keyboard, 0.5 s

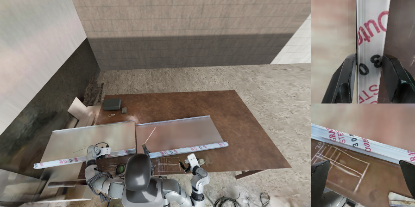R 203 864 243, -36 61 71, 90 2 44, 82. L -430 1013 315, 13 99 8, 15 6 -99, 29. Camera 1052, 0 75 66, 100 0 0

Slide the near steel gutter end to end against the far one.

L> d3 r1 s19 x29
